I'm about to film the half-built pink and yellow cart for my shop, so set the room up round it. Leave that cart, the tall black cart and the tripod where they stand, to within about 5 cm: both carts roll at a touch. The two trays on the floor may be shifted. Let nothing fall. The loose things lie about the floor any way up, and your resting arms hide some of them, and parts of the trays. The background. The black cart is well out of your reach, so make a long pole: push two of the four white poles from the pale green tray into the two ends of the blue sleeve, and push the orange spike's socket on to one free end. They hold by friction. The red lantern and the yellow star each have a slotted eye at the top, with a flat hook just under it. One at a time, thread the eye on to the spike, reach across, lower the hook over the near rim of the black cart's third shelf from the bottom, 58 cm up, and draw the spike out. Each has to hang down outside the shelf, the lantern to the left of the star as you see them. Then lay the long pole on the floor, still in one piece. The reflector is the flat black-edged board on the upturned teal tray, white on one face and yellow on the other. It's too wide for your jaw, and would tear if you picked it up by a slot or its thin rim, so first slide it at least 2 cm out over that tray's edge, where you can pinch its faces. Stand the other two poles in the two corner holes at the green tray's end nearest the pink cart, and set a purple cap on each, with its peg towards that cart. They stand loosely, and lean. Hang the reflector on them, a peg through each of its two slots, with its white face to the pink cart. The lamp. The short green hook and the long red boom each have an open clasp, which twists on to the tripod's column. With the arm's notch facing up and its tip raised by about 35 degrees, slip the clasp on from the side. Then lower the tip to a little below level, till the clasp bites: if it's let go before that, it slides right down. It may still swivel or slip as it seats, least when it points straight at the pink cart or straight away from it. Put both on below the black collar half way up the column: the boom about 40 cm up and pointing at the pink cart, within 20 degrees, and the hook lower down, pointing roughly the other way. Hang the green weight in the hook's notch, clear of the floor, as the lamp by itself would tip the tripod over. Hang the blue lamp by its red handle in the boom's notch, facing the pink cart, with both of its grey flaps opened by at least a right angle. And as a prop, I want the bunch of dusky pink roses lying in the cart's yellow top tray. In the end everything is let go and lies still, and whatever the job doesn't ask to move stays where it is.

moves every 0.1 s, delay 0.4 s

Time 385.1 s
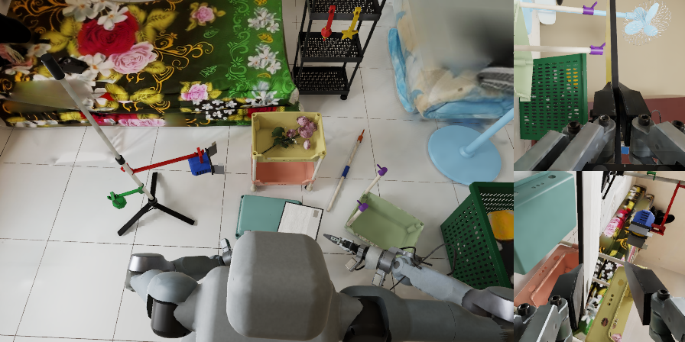C563 R574801336421536550457410496037e651696253 L534822340589473536472404499005e415769292

R497503498499502503500 L498498501499499497496
R498502499 Le500502494
Le500502494
hold
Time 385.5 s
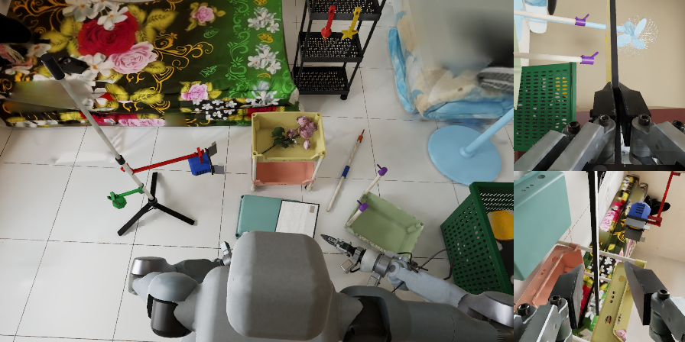C563 R572802335422532554462407500037e651700252 L533820341585468542465406501005e416771290

hold
hold
hold
hold
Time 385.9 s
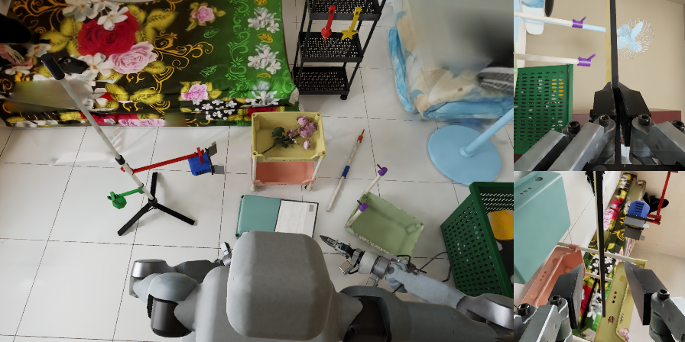C563 R571803335422531554464407501037e651703250 L533820341585468542464407501005e417772288

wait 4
R491503506
R483506511500501499500
R481505514
R483502511
R490501507
R493501505
R493502505
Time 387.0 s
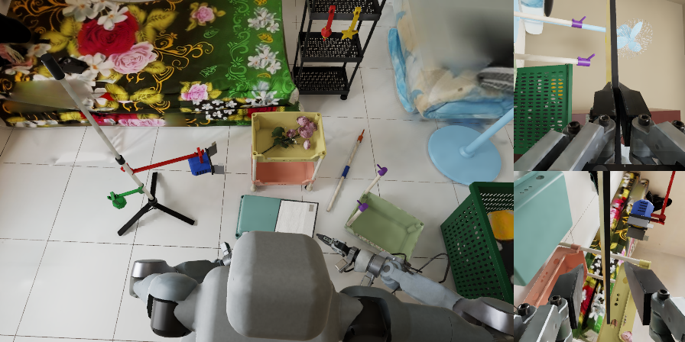C563 R567805338423532554463407502037e651707248 L533820341585467542464407501005e417772288

R493502506
R493502505
R494502505
R495502505
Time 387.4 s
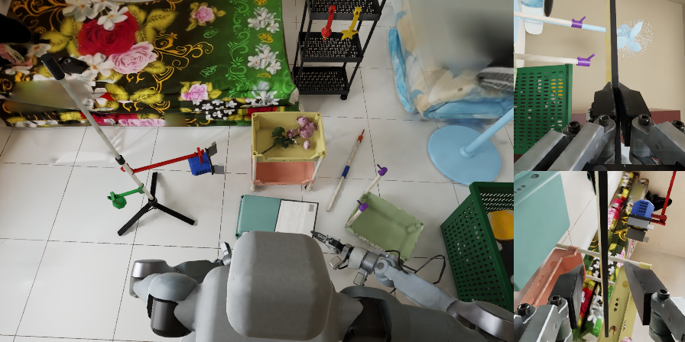C563 R563806340422532554463407502037e650714246 L533820341585467542464407501005e417772288

R495502505
R497502503
R499501501500500499464
R500501500500500499464
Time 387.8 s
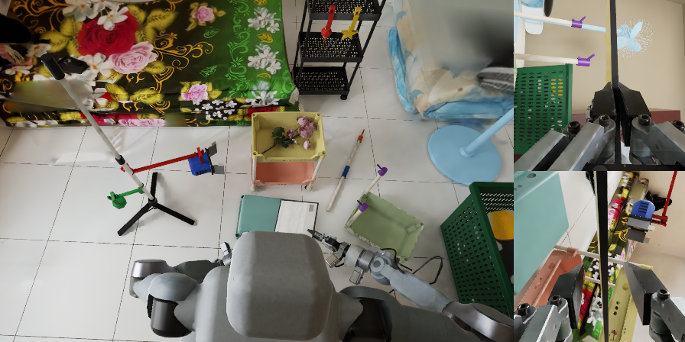C563 R560807342422532554463407502037e649717245 L533820341585467542464407501005e417772288

R500499500500500500475
R500499500500500500495
hold
hold
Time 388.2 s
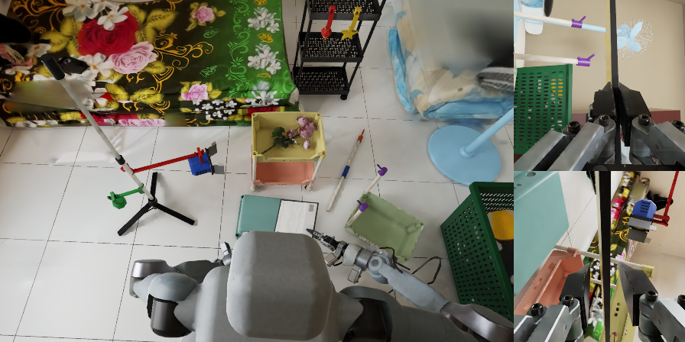C563 R560808343423532555463407502006e648718245 L533820341585467542464407501005e417772288

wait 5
L500500500500500500532
L500500500500500500532
L500501500500500501526
L500501500500500501508
hold
hold
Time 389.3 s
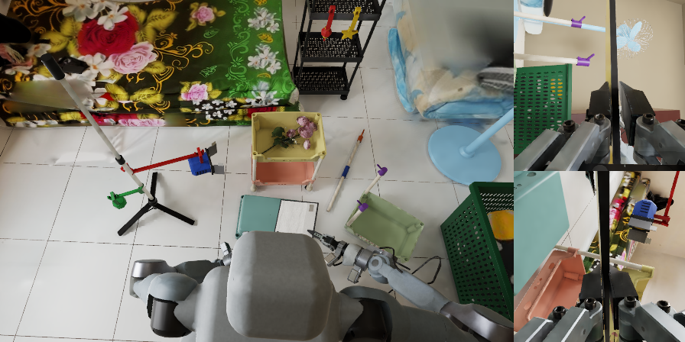C563 R560808343423532554462407502005e649718245 L533820341585467542463407501032e417772288

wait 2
L488503494
L478505488
L475507486
L487505490
L490502492e495500489
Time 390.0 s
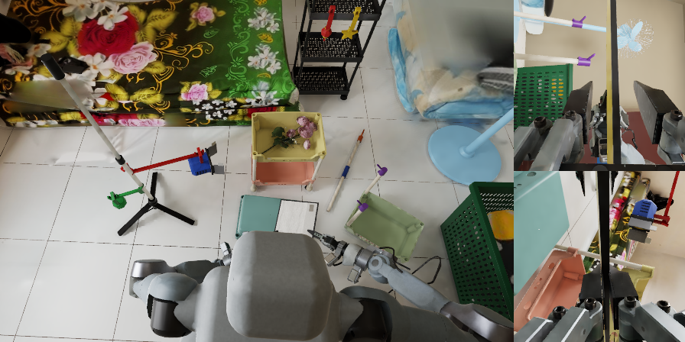C563 R560808343423532555462407502005e649718245 L532820341585467542464407501036e416771288

L489500492e494500487
L486501494
L490500496
L492499496
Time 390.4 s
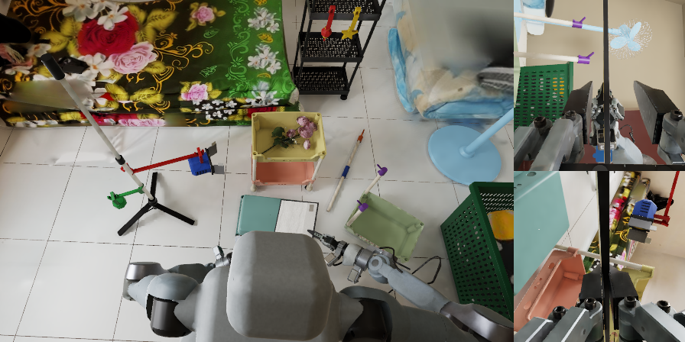C563 R560808343423532555462407502005e649718245 L524821336585468541464407501036e412770285

L493499496
L493499495
L494499495e497500489
L494499495e497501488
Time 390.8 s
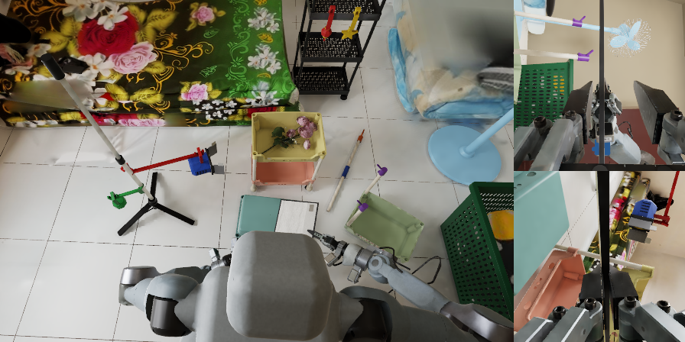C563 R560808343423532555462407502005e649718245 L520822335585468542464407501036e410769282

L495500499
hold
hold
hold
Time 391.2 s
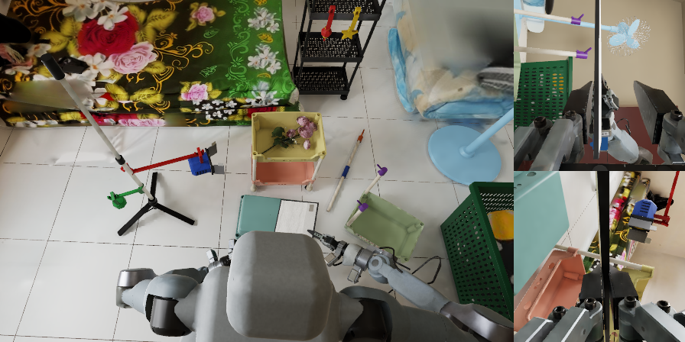C563 R560808343423532555462407502005e649718245 L518821333585468542464407501036e409769280

hold
R511489511496503493496
R523477522493505486496
R525466527493504483496
R522468525492503483496
R522469526492504483496
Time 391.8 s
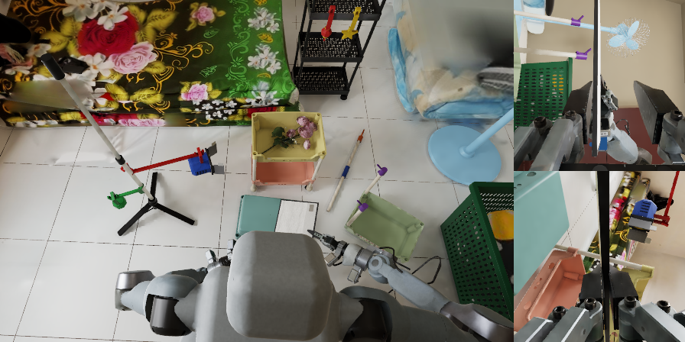C563 R564806346427540556457410508005e650709248 L517821333585468542464407501036e408769279

R524469527493504483496
R522473526494503484496
R522477526494503484496
R515484520496503489496
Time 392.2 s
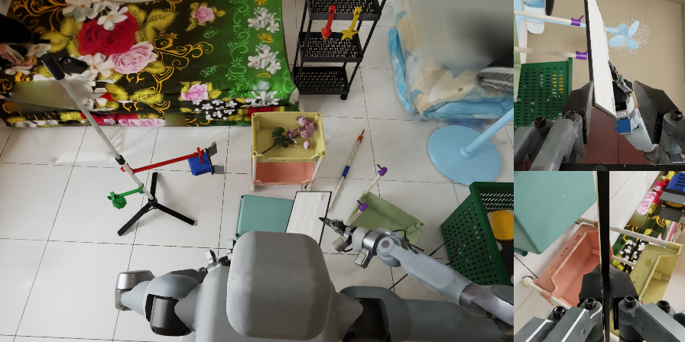C563 R574796355442560554440423521005e651692254 L517821333585468542464407501036e408769279

R516486522497503490496
R522491522493504487496
R518490521496504490496e497484524
R518494521496503488496e489457543
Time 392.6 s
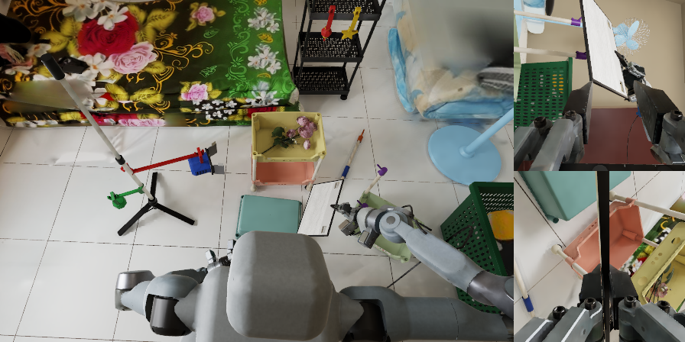C563 R582787364459576551426440530005e650684258 L517821333585468542464407501036e408769279

R524500520492504485496
R520498518495503488496
R520501519496503488496
R526506520493505486496
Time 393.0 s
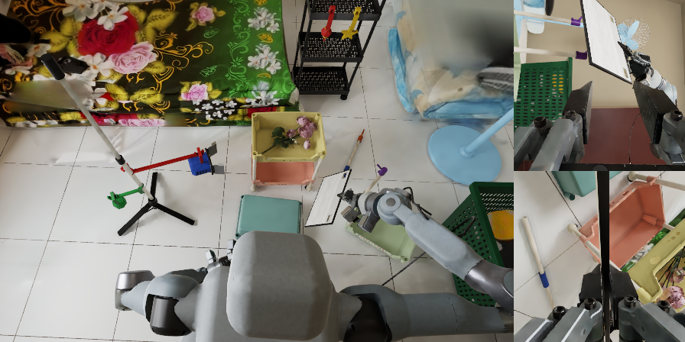C563 R590784372476586545419457541005e648679268 L517821333585468542464407501036e408769279

R520502520495503489496
R521502520495503489496
R526505521493505485496
R521502520496503488496
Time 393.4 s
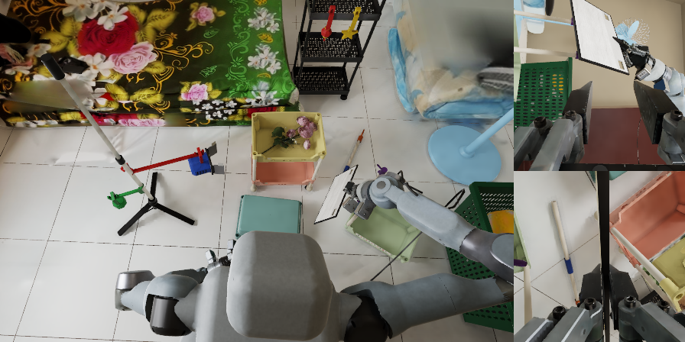C563 R598784379494592539416474547005e640667284 L517821333585468542464407501036e408769279

R522506517497502492496
R527511515496503493496
R529511517496503492496
R518506511498502495496
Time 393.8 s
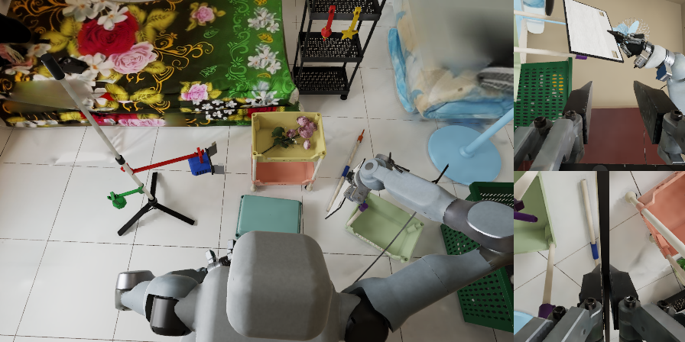C563 R604785386509594533415490552005e633661297 L517821333585468542464407501036e408769279

R515506506
R515507504
R517508505
R515507504
